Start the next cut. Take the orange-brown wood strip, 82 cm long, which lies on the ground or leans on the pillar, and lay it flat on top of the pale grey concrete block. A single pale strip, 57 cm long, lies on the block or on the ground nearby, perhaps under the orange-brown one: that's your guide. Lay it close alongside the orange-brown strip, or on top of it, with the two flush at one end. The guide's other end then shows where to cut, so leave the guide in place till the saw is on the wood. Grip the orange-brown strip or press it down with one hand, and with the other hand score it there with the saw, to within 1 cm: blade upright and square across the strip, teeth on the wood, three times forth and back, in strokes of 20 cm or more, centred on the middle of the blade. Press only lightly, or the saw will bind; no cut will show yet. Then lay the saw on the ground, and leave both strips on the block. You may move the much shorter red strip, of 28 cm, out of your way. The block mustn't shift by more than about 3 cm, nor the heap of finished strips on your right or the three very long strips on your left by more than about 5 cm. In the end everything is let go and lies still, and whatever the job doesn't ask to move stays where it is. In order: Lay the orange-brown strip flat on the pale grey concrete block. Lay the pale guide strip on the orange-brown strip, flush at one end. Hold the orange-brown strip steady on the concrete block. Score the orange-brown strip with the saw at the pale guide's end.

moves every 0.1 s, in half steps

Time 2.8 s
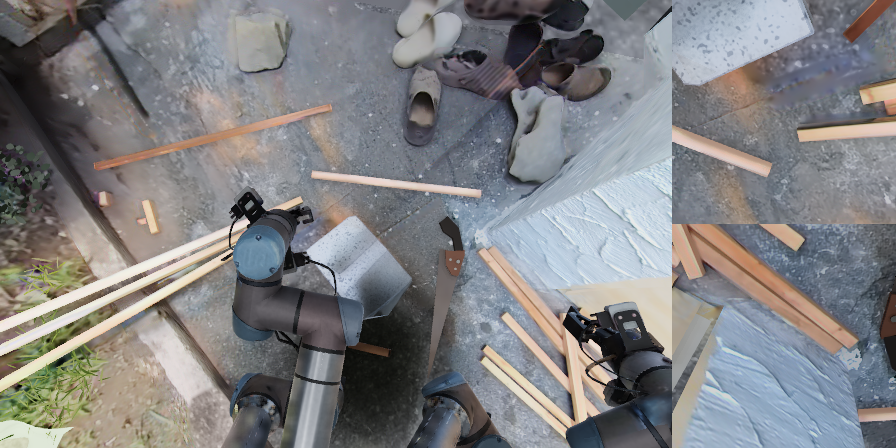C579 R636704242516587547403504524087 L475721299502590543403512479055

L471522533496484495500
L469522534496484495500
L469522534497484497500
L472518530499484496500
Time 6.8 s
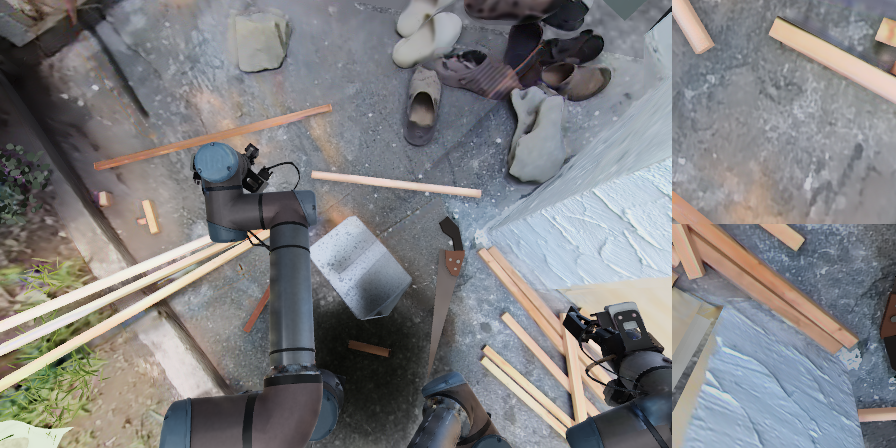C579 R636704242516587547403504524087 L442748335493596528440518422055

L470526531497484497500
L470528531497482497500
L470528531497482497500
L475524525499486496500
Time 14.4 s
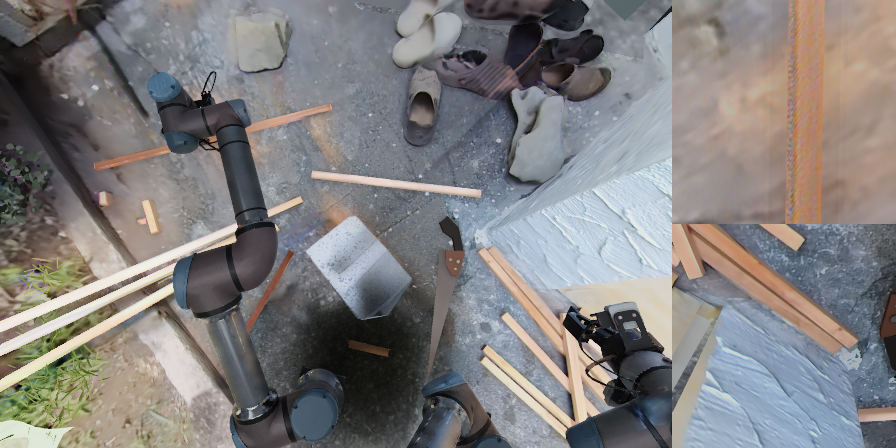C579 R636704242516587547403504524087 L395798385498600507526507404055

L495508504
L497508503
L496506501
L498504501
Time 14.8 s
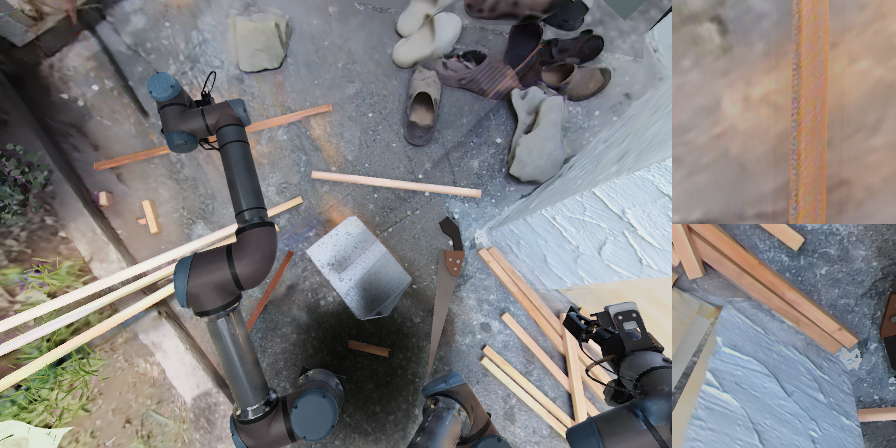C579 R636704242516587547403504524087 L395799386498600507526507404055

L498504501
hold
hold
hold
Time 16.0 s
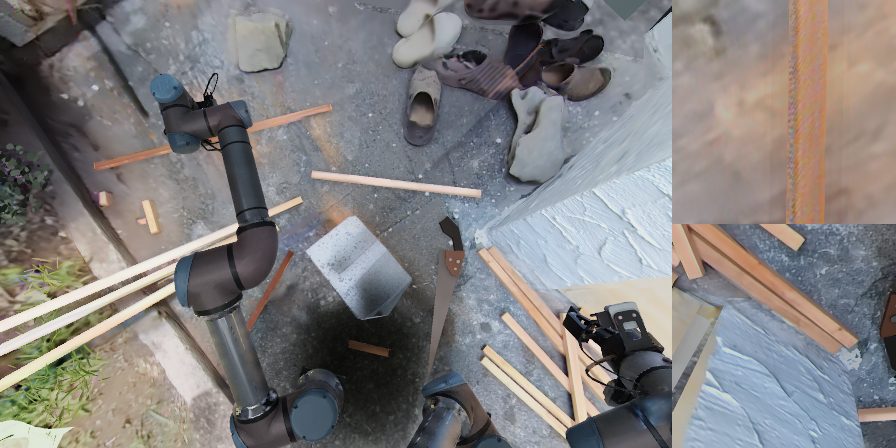C579 R636704242516587547403504524087 L396802386498600506526507404055

L538520506500502500500
L533518504
L525524504
L516530503
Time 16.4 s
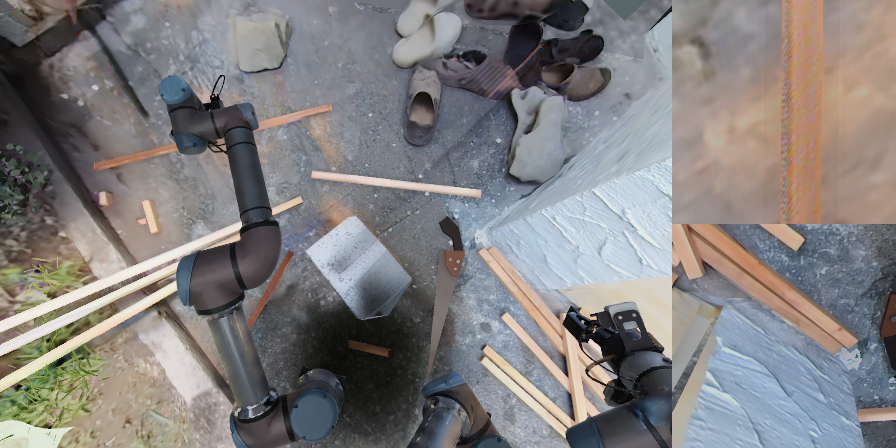C579 R636704242516587547403504524087 L400805386498600506525506404055

L509528503
L505530503
L504532501
L502530499
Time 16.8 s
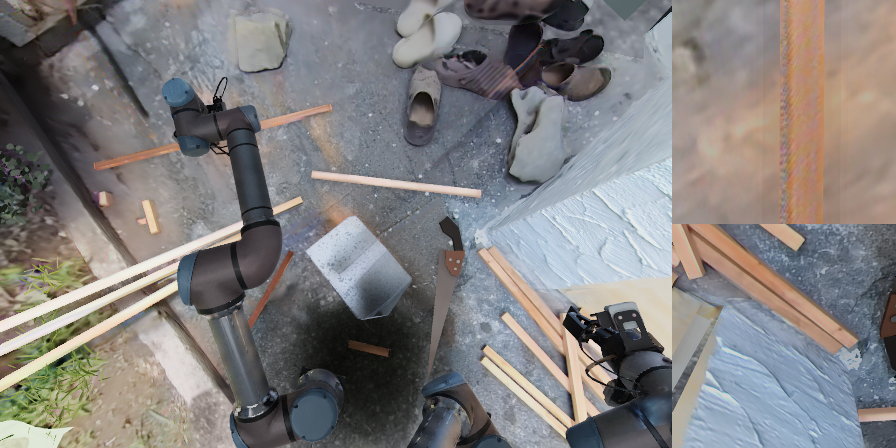C579 R636704242516587547403504524087 L401808386498600506525507403055

L502526499
L502518499
L502512499
L502508499500500500460
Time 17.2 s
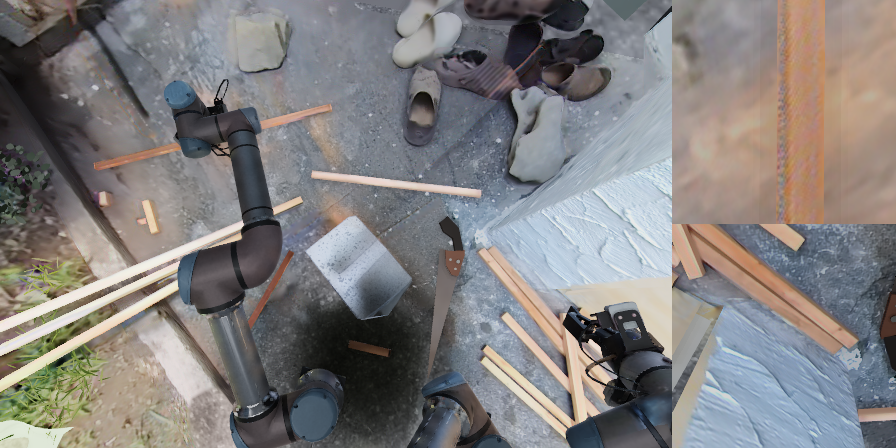C579 R636704242516587547403504524087 L401810386498600506525507403055

L502504499500500500460
L502504499500500500460
hold
L503500501500500500460
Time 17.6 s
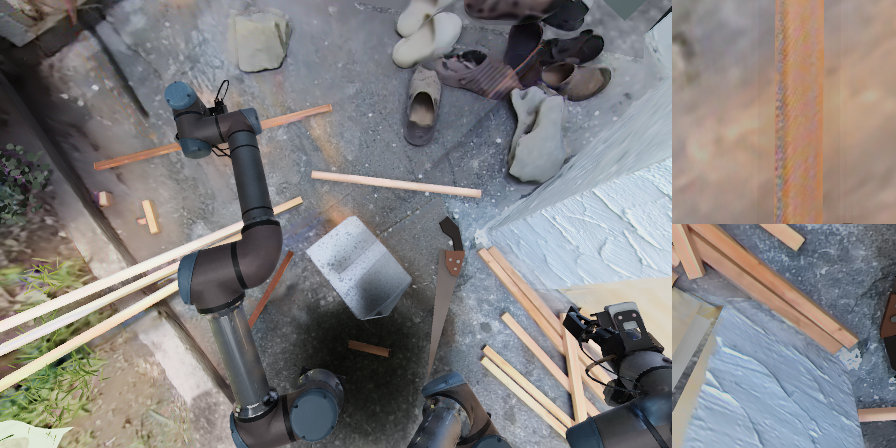C579 R636704242516587547403504524087 L401811386498600506525507403028

L501498502500500500466
L500498500500500500477
L500498500500500500477
L500486500500500500478
L500474500
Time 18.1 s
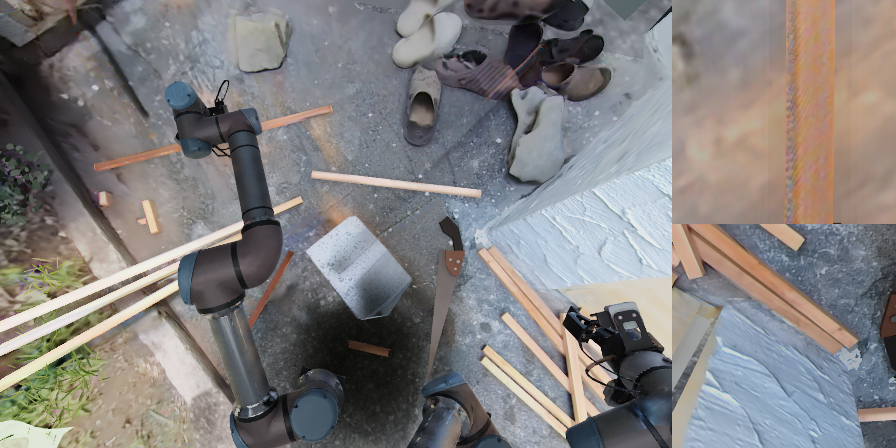C579 R636704242516587547403504524087 L401811386498600506525506403022

L500462500
L499452503
L499444503
L499442503
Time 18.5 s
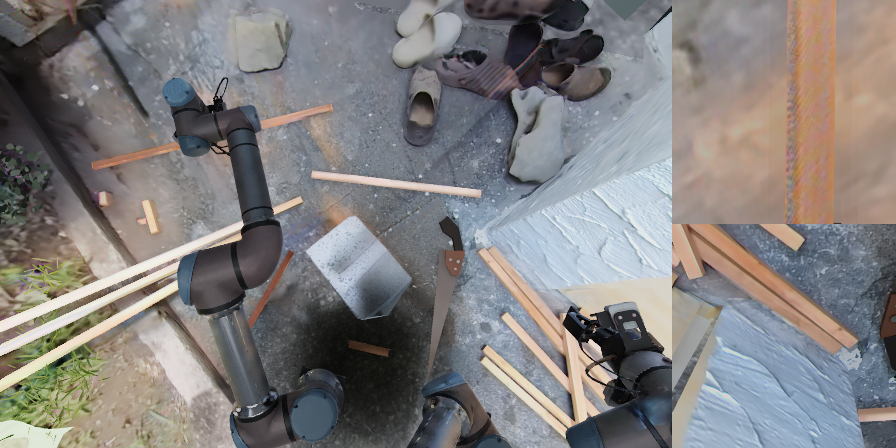C579 R636704242516587547403504524087 L401808386498600506525506403022

L499446503
L499458503
L499470503
L499478503
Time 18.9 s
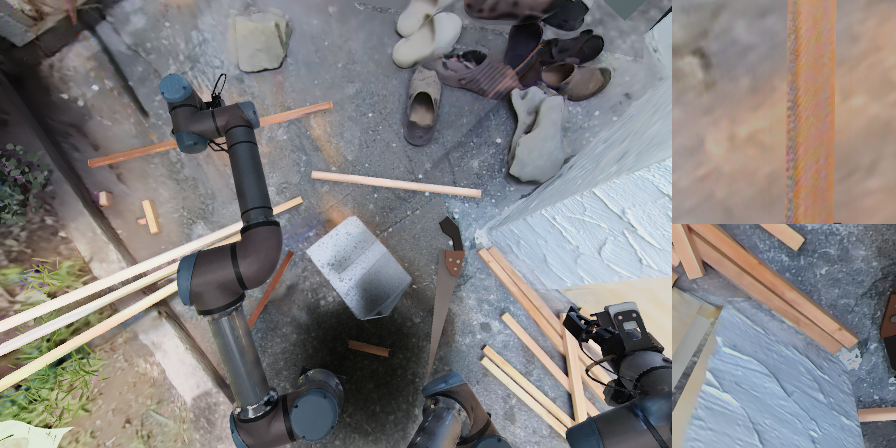C579 R636704242516587547403504524087 L401802386498600506525506403022

L498484501
L498488501
L498494501
hold
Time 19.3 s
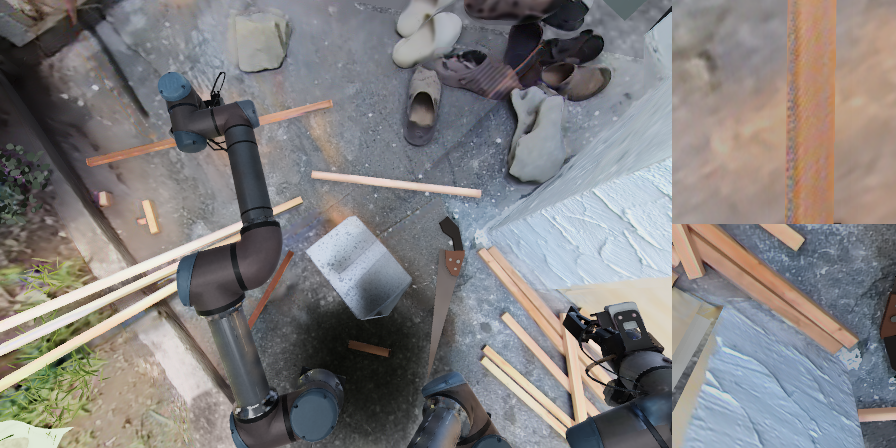C579 R636704242516587547403504524087 L401801386498600506525507403022

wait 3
L506500500
L525492500
L556478498500498500490
L596462497499496498490
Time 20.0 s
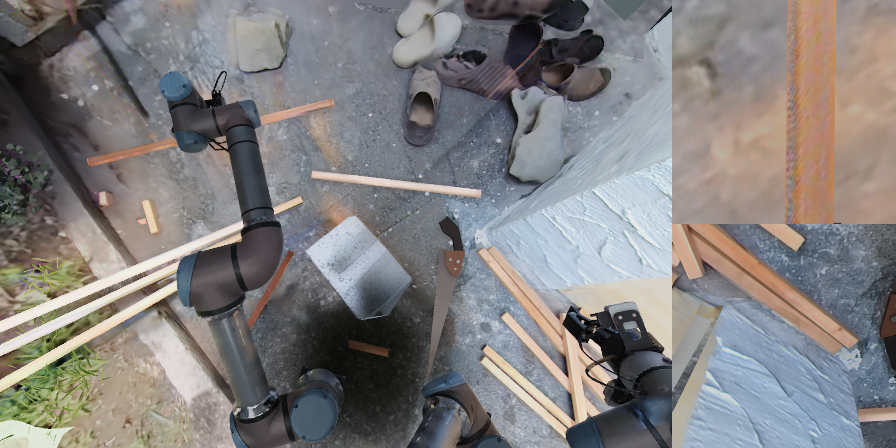C579 R636704242516587547403504524087 L402800386498600507525507404022

L634446491499494498490
L671432481497492499490
L704420466497490497490
L733412445497488497490
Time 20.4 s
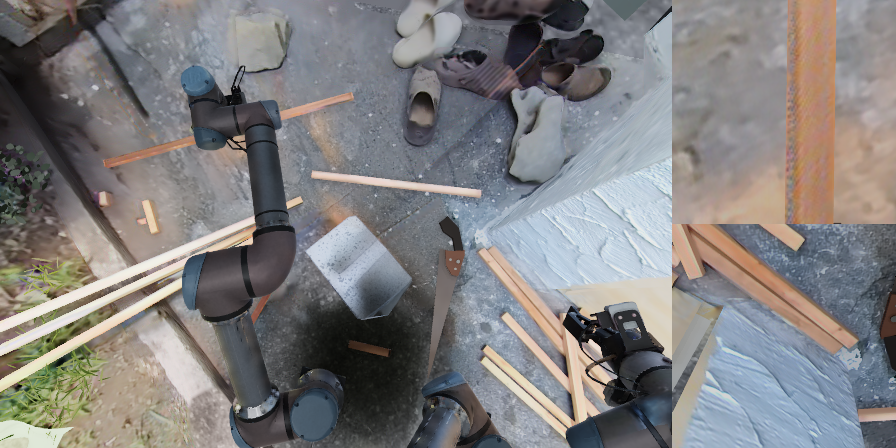C579 R636704242516587547403504524087 L419793385499600506528506404022

L686432450497492499490
L698430429497490499490
L711430406497490499490
L734428373497488497490
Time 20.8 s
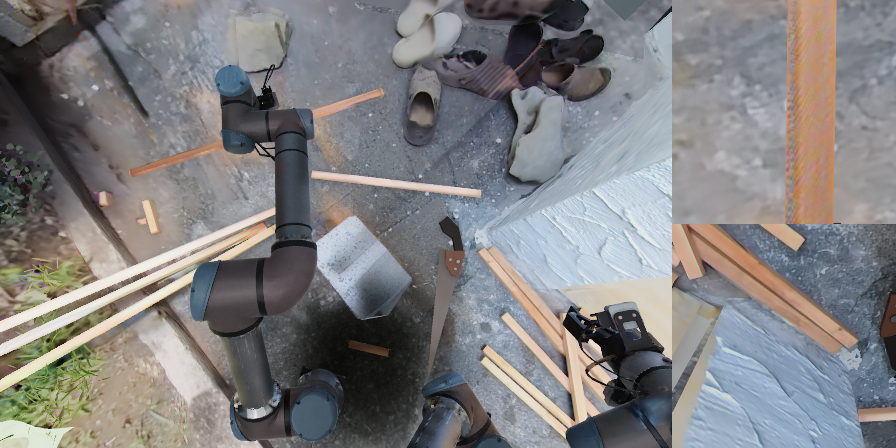C579 R636704242516587547403504524087 L447782377500600505533505406022

L689444390497490499490
L693446364497490499490
L695454338496488499490
L651466365497490499490
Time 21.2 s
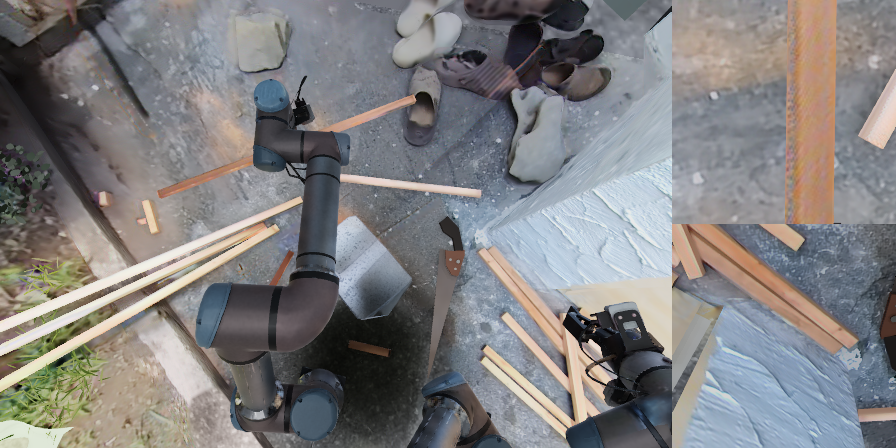C579 R636704242516587547403504524087 L472775361500600504537504407022

L658470337496490499490
L654478311496488499490
L656486279496488499490
L621492318497490499490
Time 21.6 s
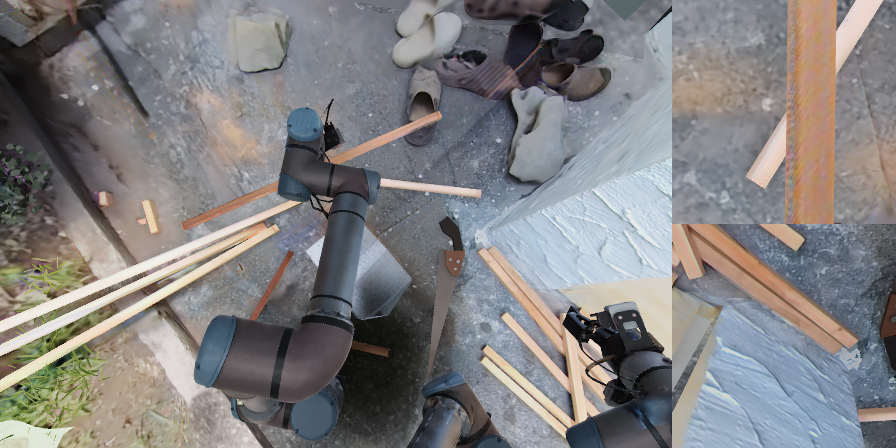C579 R636704242516587547403504524087 L491771340500600503542502409022

L608502306497490499490
L595514297497488499490
L586524284496488499490
L573532277496488501490
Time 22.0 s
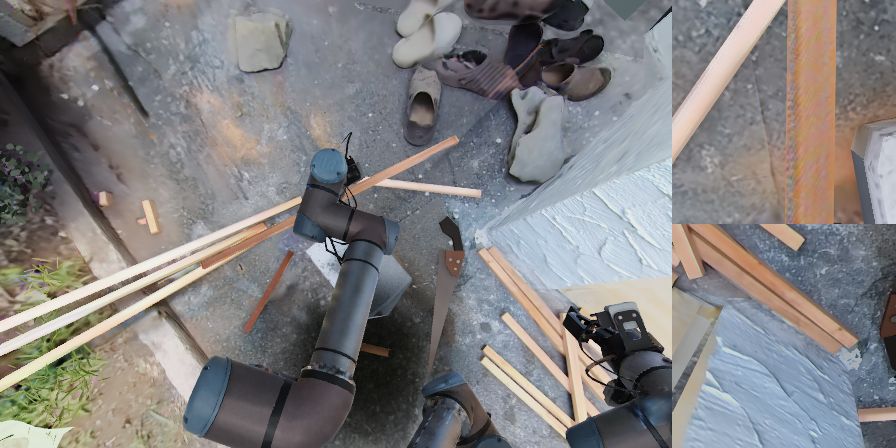C579 R636704242516587547403504524087 L503772316501600502546501411022

L557540287496488501490
L540544305496490501490
L526544333498492501490
L516538366498494501490
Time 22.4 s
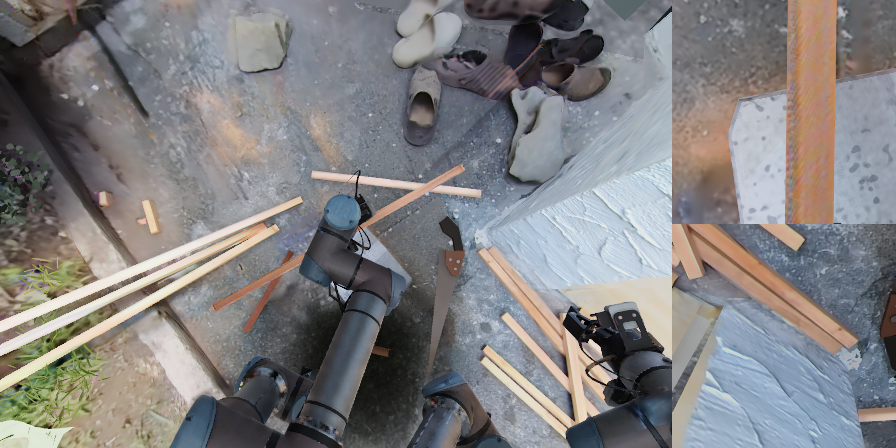C579 R636704242516587547403504524087 L509776292500600501550500413022

L509530402
L504520437
L502514463
L500508481
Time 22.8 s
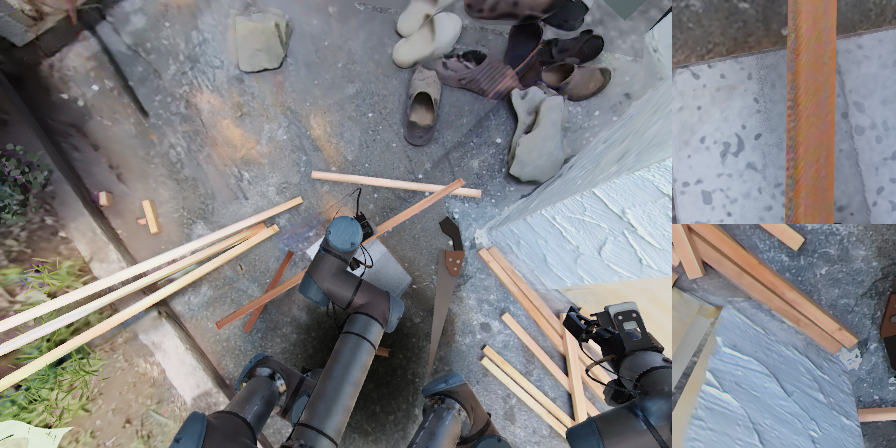C579 R636704242516587547403504524087 L510779283500600500551500414022

L501506489
L501504496
L501504497
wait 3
L503506501
L508512504
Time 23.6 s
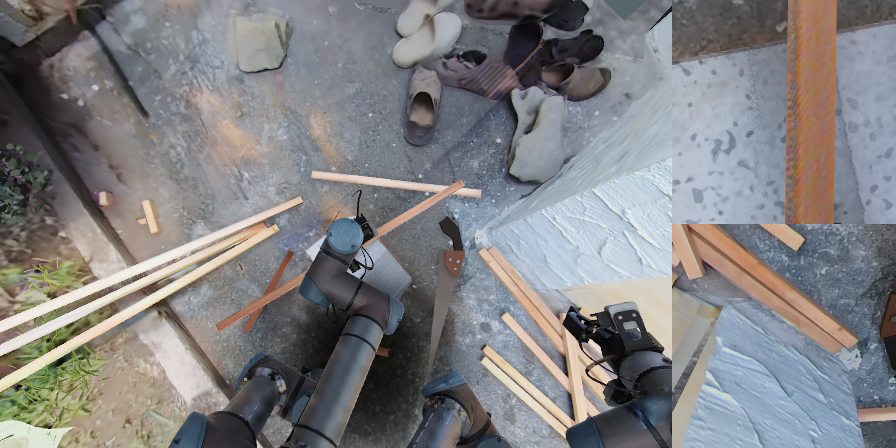C579 R636704242516587547403504524087 L510780282500600500551500414022

L506518504
L506520504
L503522503
L501520502
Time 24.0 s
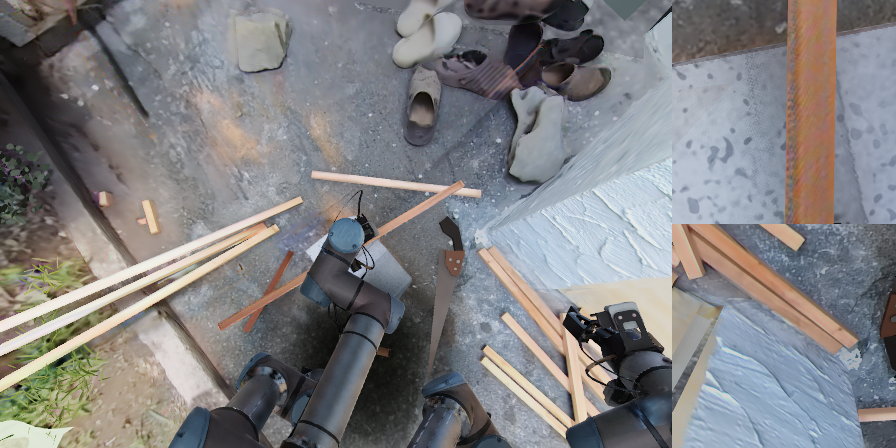C579 R636704242516587547403504524087 L511782283500600500551500414022

L501518502
L500516500
L500514500
L500512500
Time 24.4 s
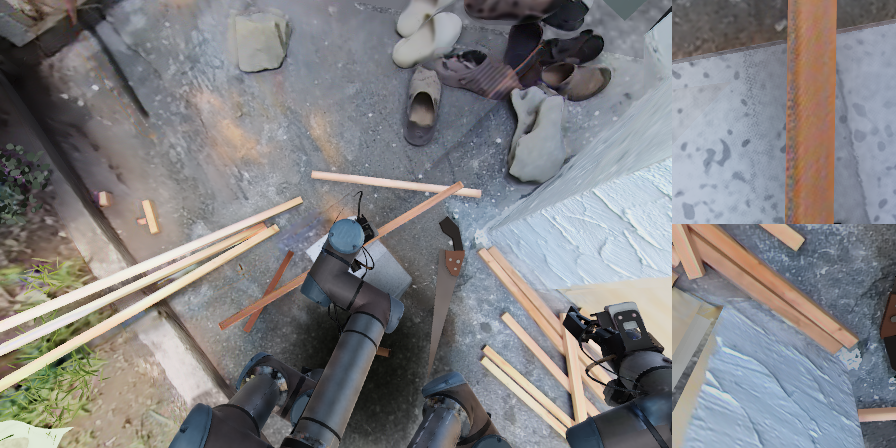C579 R636704242516587547403504524087 L511784283500600500551500414022

L500508500
L500506500
L500502500500500500533
L500500500500500500533
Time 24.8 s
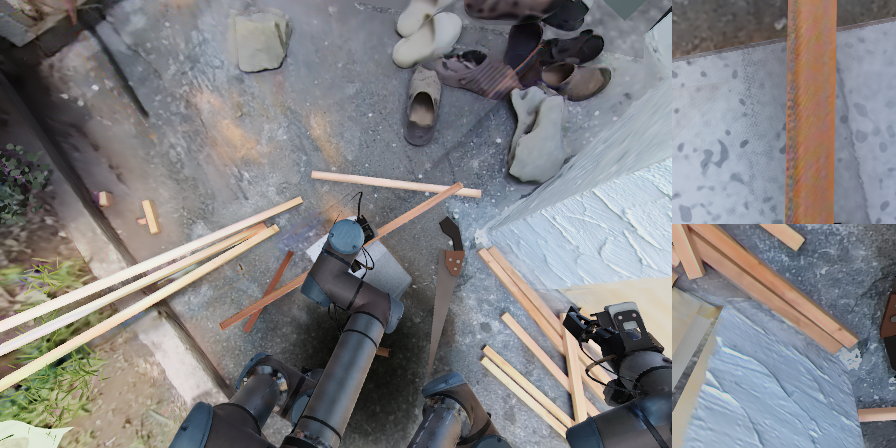C579 R636704242516587547403504524087 L511785283500600500551500414022

L500500500500500500533
L500498500500500500533
L500498500500500500531
L500498500500500500517
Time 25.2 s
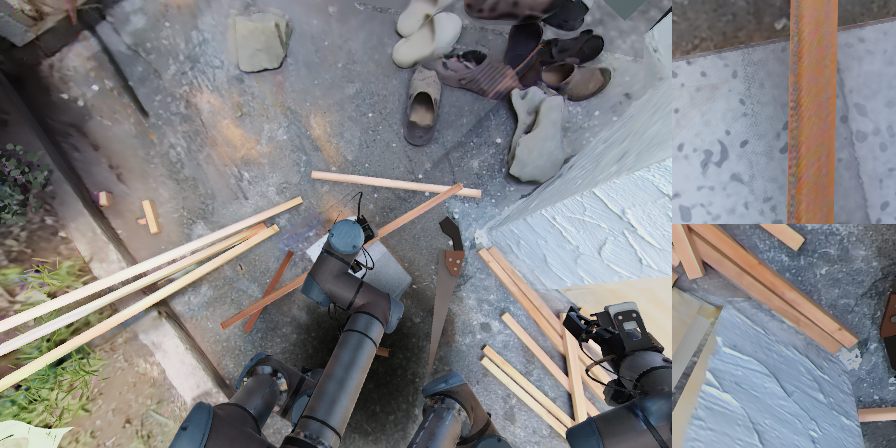C579 R636704242516587547403504524087 L511785283500600500551500414054

L500488500
L501476502
L501462502
L501456502
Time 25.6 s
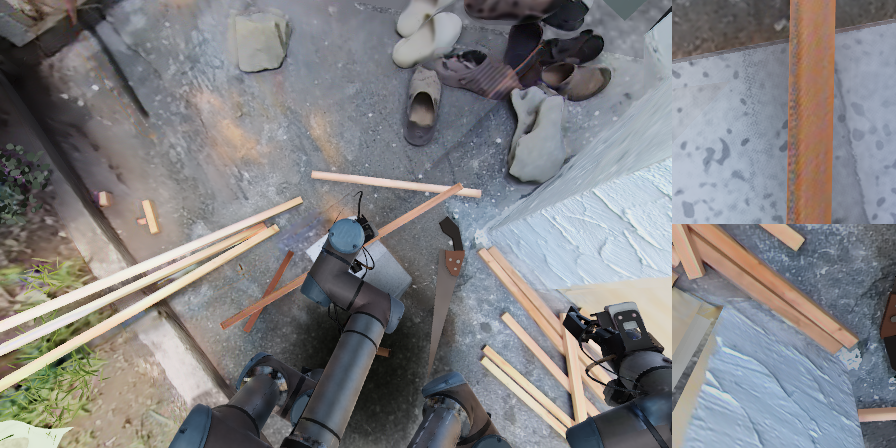C579 R636704242516587547403504524087 L511783283500600500551500414055

L501452502
L501450502
L501448502
L501448502
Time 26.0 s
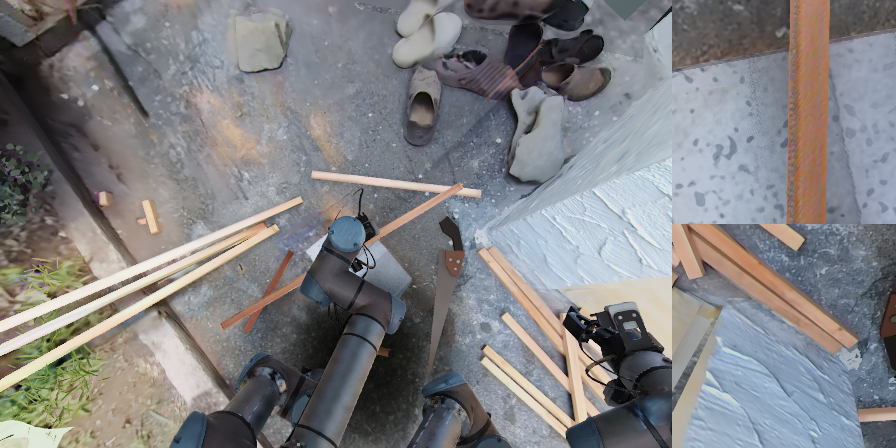C579 R636704242516587547403504524087 L511777283500600500551500414055

L500448500
L500448500
L500460500
L500472500
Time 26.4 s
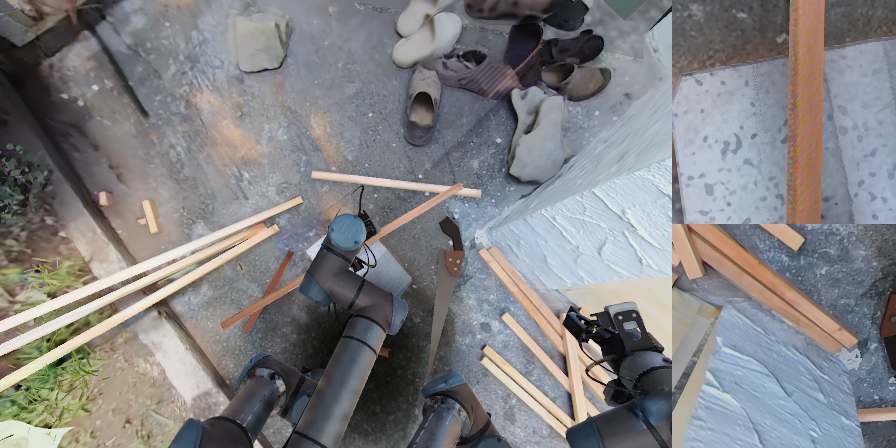C579 R636704242516587547403504524087 L511772283500600500551500414055

L501484502
L501492502
L501496502
hold
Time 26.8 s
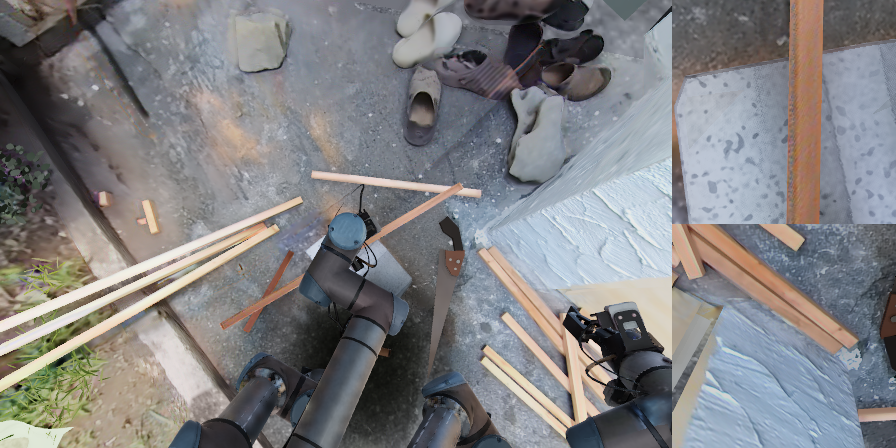C579 R636704242516587547403504524087 L511770283500600500551500414055

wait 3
L504502511500502500500
L517504539500510500500
L537508580500522500500
L563516631500536500500
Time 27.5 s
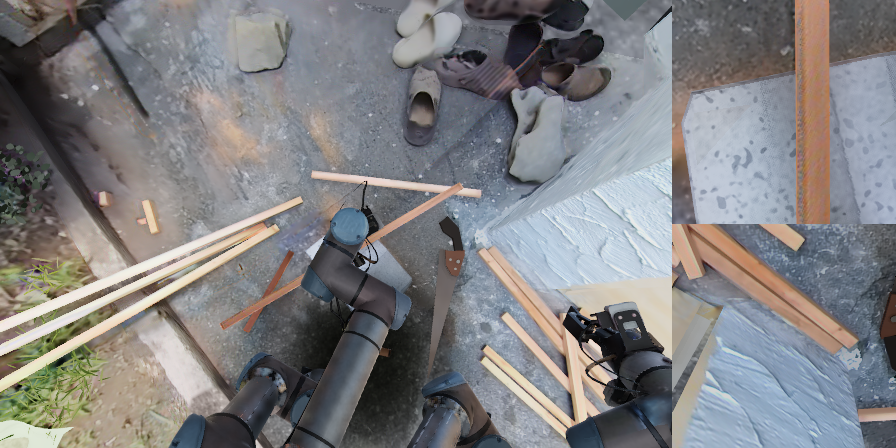C579 R636704242516587547403504524087 L513770287500600500547500412055

L583534679500550500500
L600558716500562500500
L580554676500550500500
L584576689500554500500
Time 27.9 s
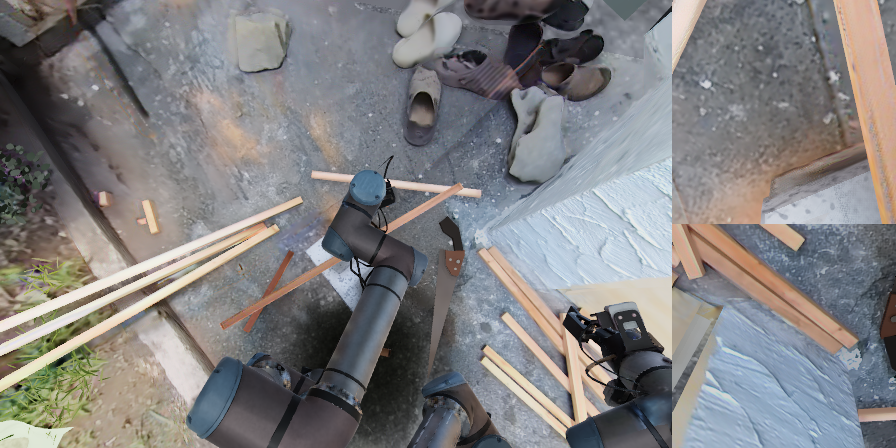C579 R636704242516587547403504524087 L523775309500600500527500404055

L584598693500558500500
L587622703500562500500
L581636697500560500500
L570634671498554501500
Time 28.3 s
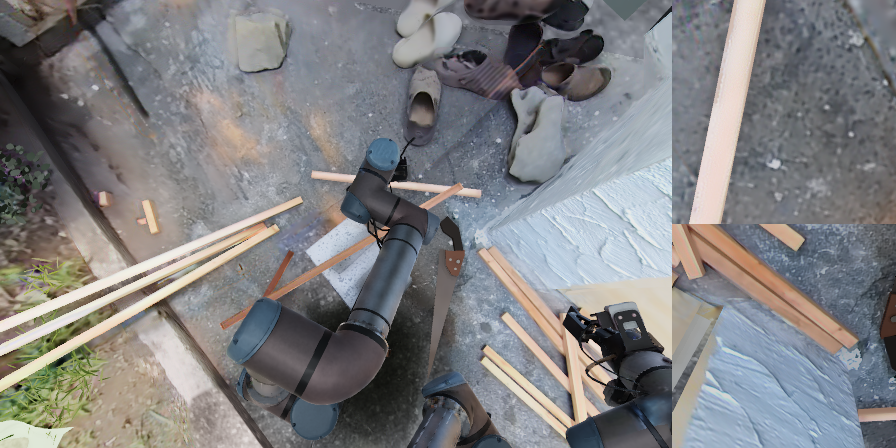C579 R636704242516587547403504524087 L533787333500600500503500400055

L551610628498542501500
L532578584498528501500
L518548547500516500500
L508526525500508500500
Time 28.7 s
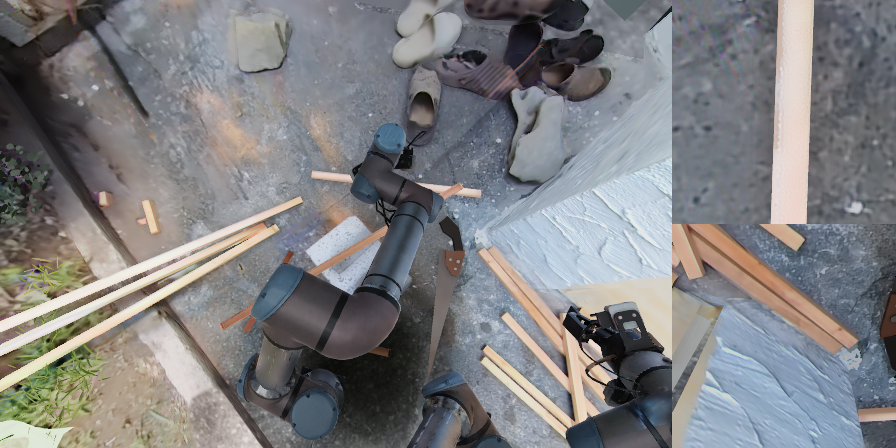C579 R636704242516587547403504524087 L538797345500600500490500401055

L504512511
L502506506
L501504502
hold
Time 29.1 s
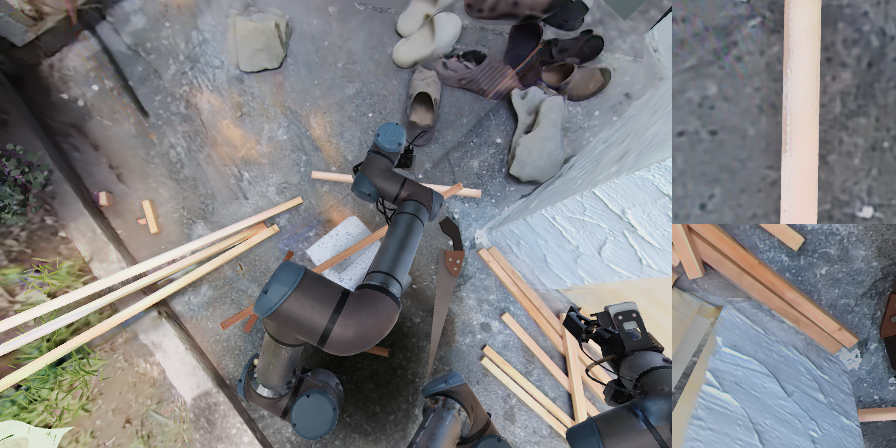C579 R636704242516587547403504524087 L538799346500600500488500401055

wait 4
L508506497
L518514496
L528522495
L534530493500502500500
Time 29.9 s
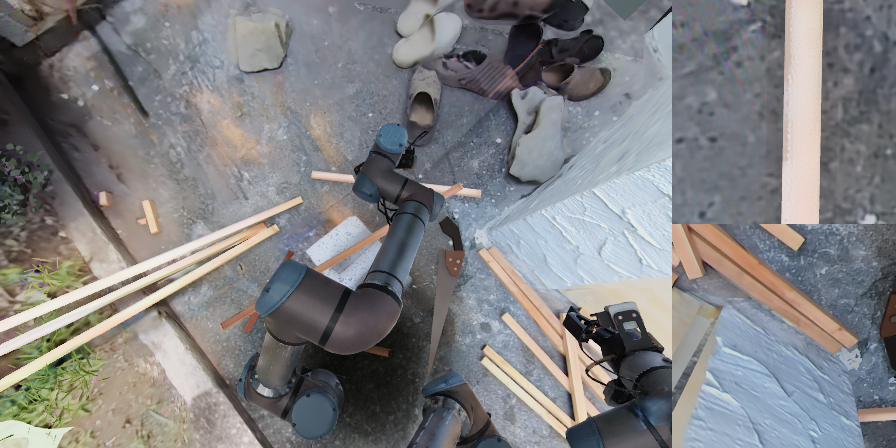C579 R636704242516587547403504524087 L539800346500600500488500401055

L535530492
L528536495
L520540496
L511538496
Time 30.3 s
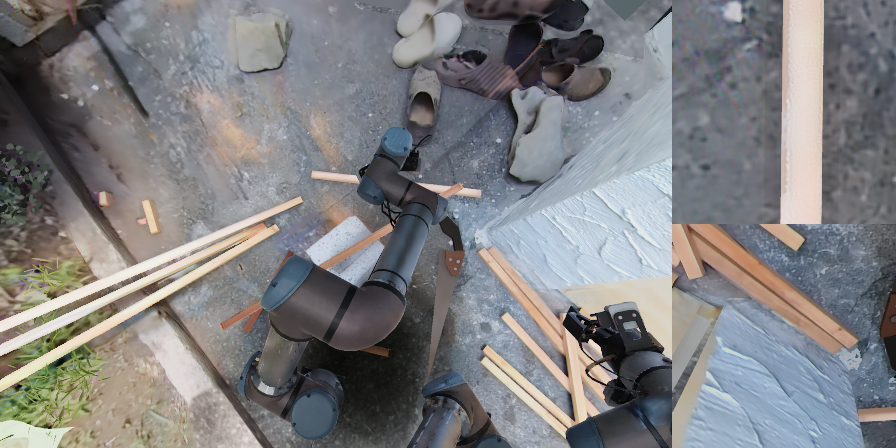C579 R636704242516587547403504524087 L543804346500600500487500401055

L506538498
L503536497
L501532497
L501526497
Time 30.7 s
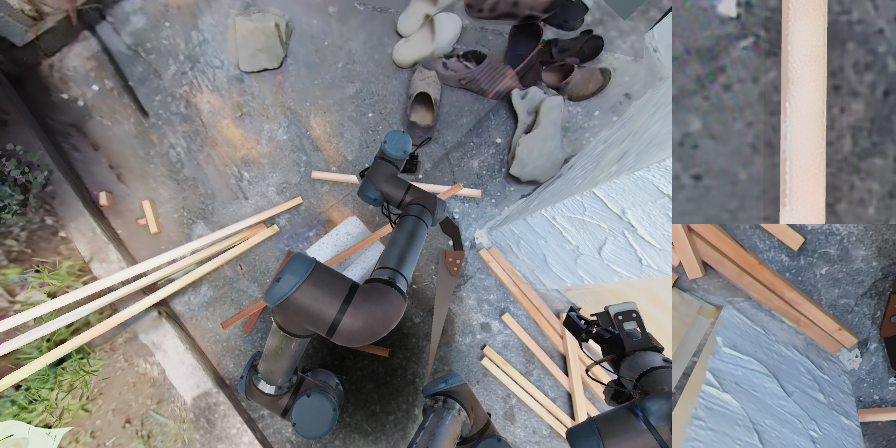C579 R636704242516587547403504524087 L544808345500600500487500401055

L501518497
L501512497
L501508497500500500460
L501504497500500500460
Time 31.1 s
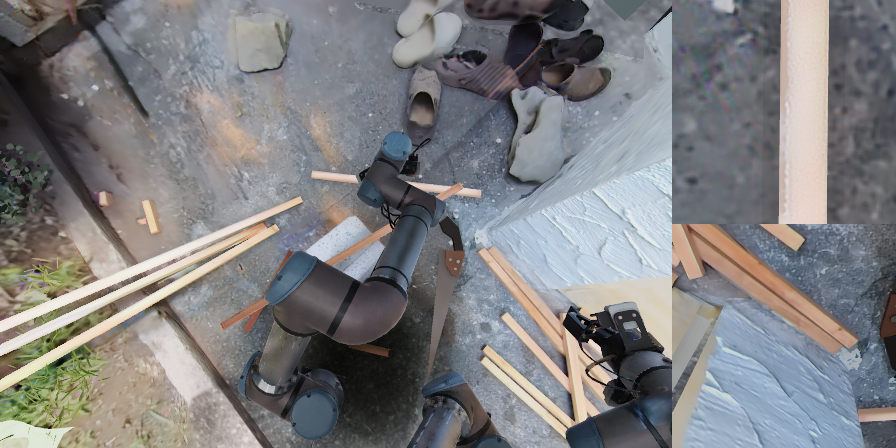C579 R636704242516587547403504524087 L544810345500600500487500401055

L501502497500500500460
hold
L500500500500500500460
L500498500500500500466
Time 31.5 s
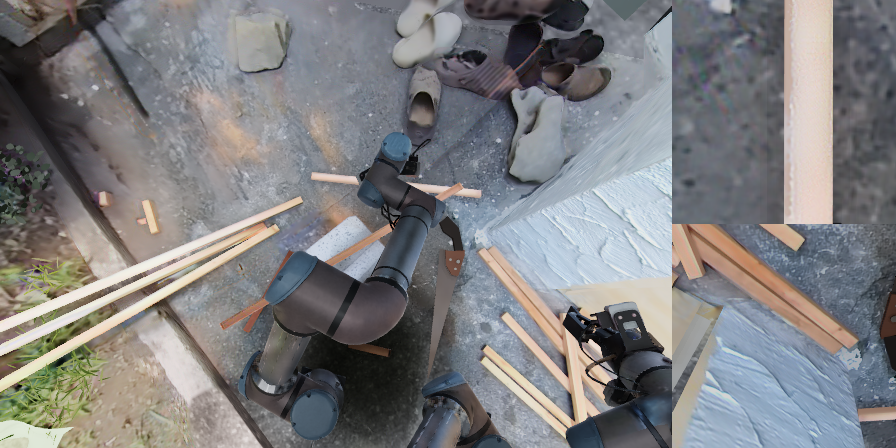C579 R636704242516587547403504524087 L544810345500600500487500401023

L500498500500500500477
L500498500500500500478
L500486500500500500478
L500474500
L500464500
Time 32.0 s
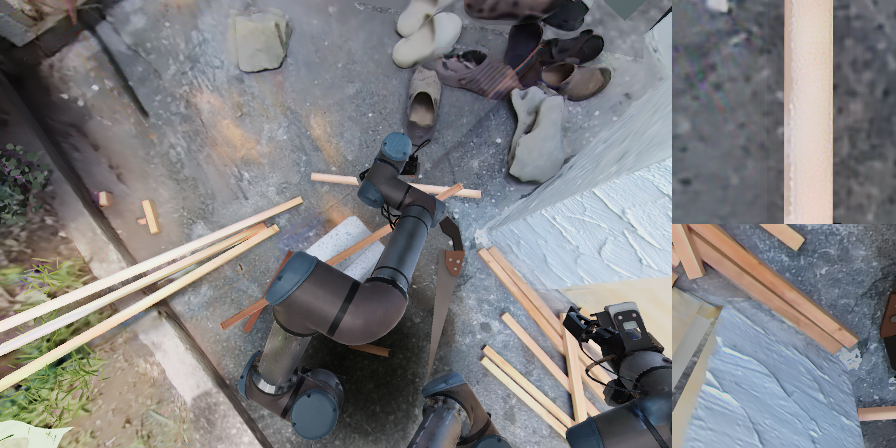C579 R636704242516587547403504524087 L544810345500600500487500401022

L501452504
L501448504
L501446504
L501450504
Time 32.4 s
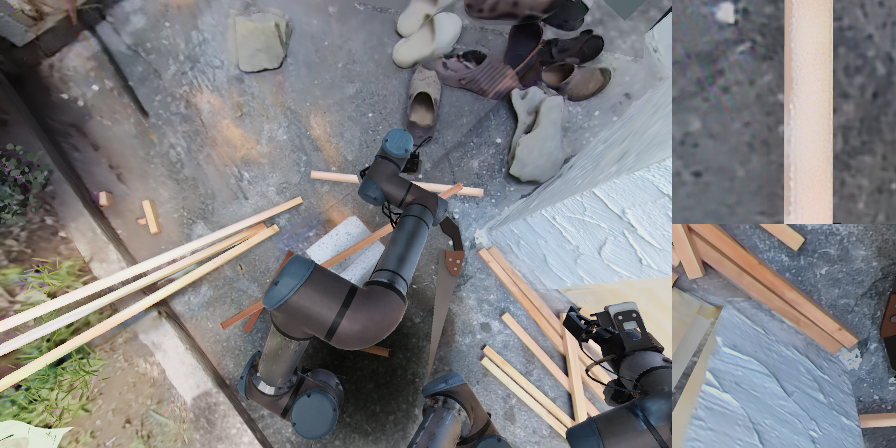C579 R636704242516587547403504524087 L544804345500600500487500401022

L501450504500486500490
L501448504500472500490
L501456502500470500490
L501454502500462500490
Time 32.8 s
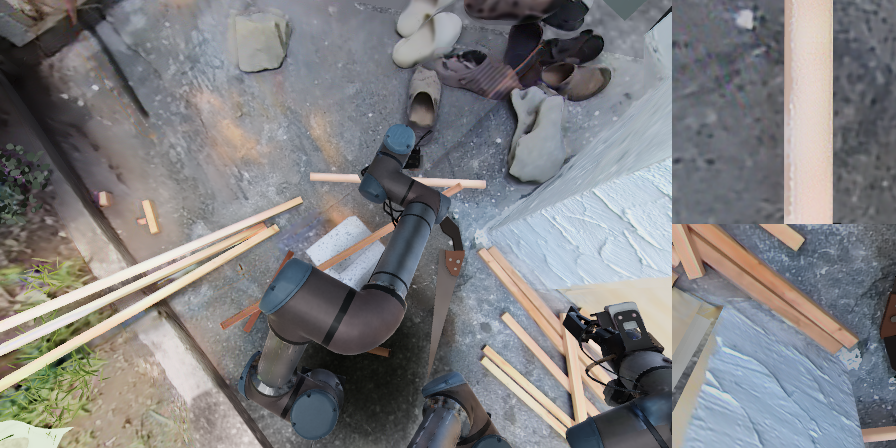C579 R636704242516587547403504524087 L544799345500600499496499400022

L501454502502458499490
L501460504502462499490
L501456504502458499490
L501454504502456499490
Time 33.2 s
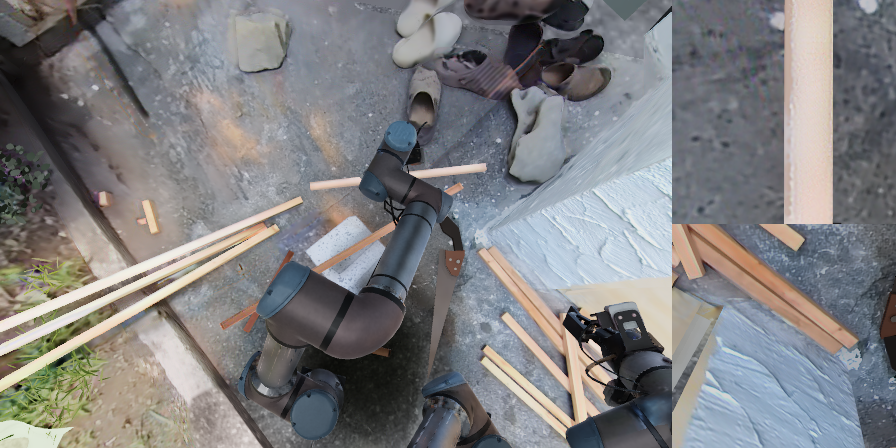C579 R636704242516587547403504524087 L544795345500600499512500401022

L501460504502462499490
L501470502502472499490
L501478502500482500490
L501486502500490500490
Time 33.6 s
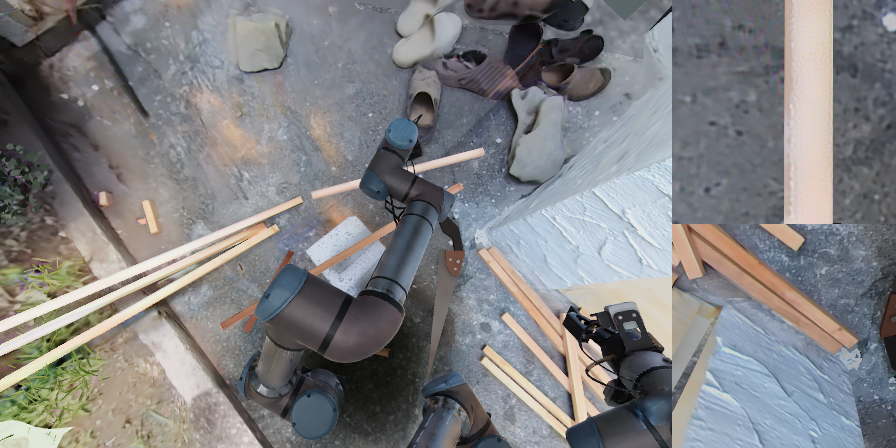C579 R636704242516587547403504524087 L544792345500600500525500403022

L501490504
L501492504
L501494504
L501496502
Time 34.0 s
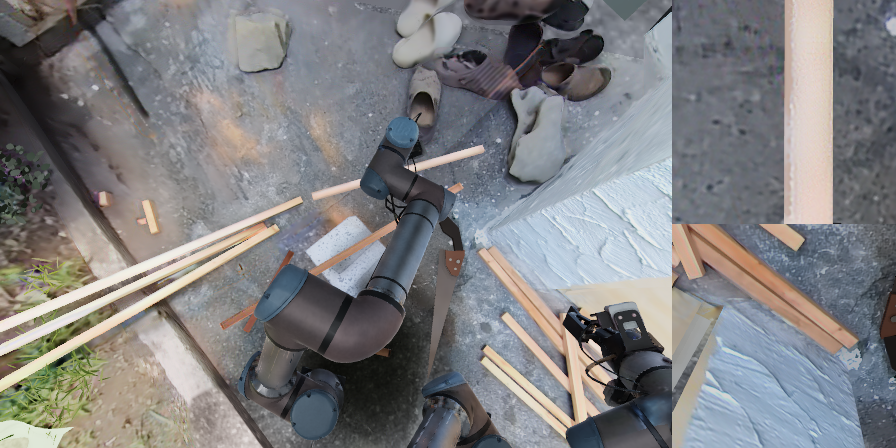C579 R636704242516587547403504524087 L544791345500600499527500404022

hold
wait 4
L497490486
L492460452500492500490
L483420400500484500490
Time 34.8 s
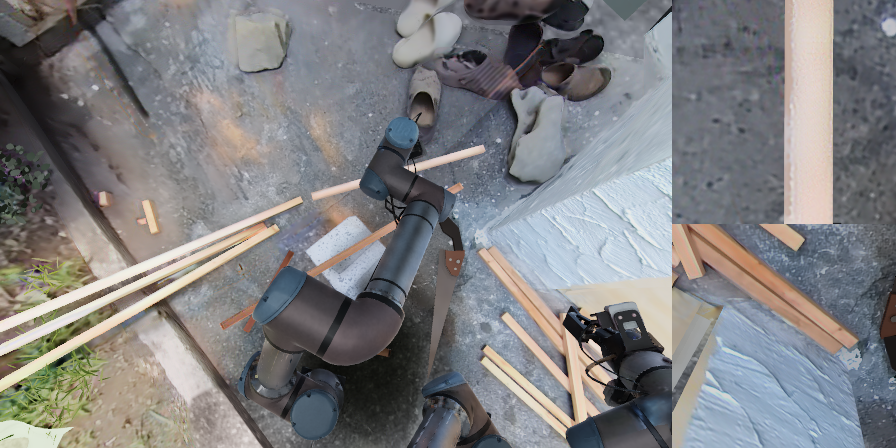C579 R636704242516587547403504524087 L544788343500600500528500404022

L472384341500474500490
L455362291500468500490
L460390324500474500490
L448398307500472500490
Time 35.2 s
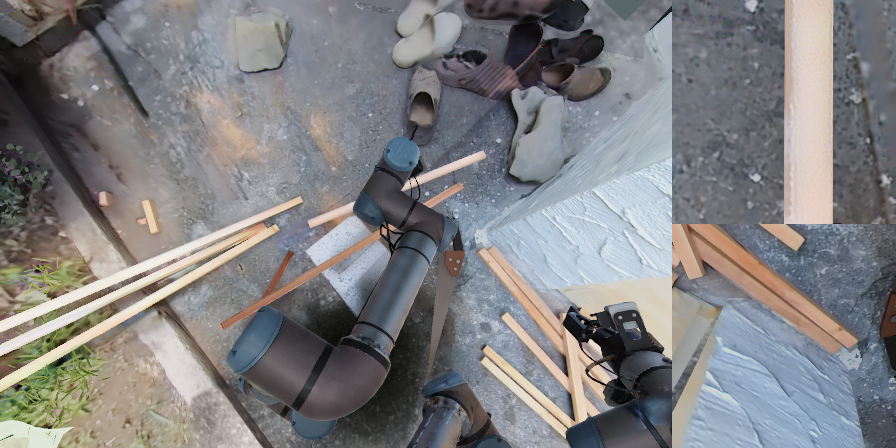C579 R636704242516587547403504524087 L540775326500600500537500407022

L440414303500470500490
L435428307500472500490
L443448336498476501490
L457468386498482501490
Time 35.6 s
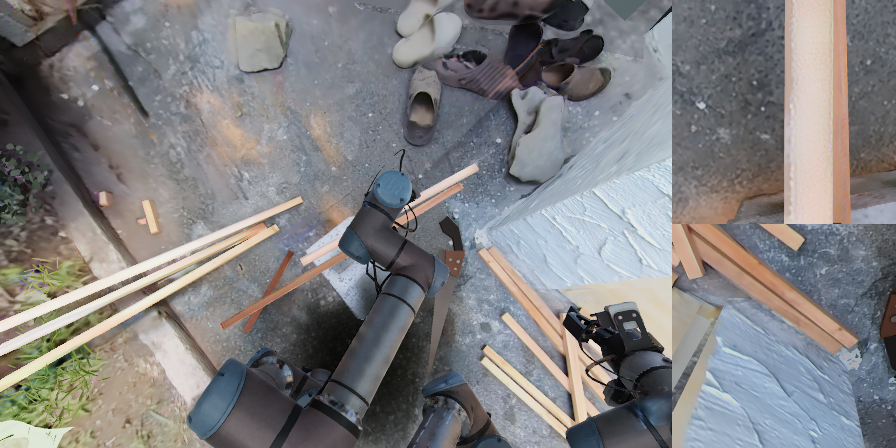C579 R636704242516587547403504524087 L533764301500600500548500412022

L475484430498490501490
L485494463498494501490
L494500481
L497502491
